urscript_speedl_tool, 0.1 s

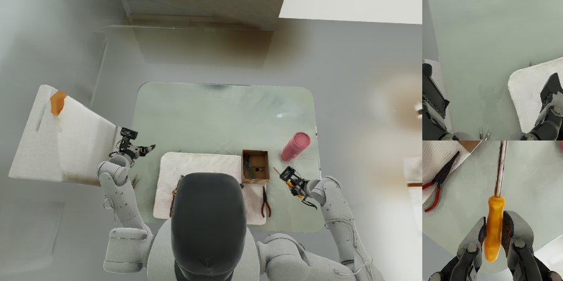R 399 1217 214, -26 94 23, 69 1 72, 19. L -331 1116 417, 28 56 78, 94 -2 -33, 121. Camera 1336, 0 94 35, 100 0 0

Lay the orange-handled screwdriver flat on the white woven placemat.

speedl(in_tool([0.252, -0.032, 0.027, 0.01, 0.18, -0.03]), a=5) # right
rq_move(255) # right
speedl(in_tool([0.000, 0.000, 0.000, 0.00, 0.00, 0.00]), a=5) # left
rq_move(0) # left
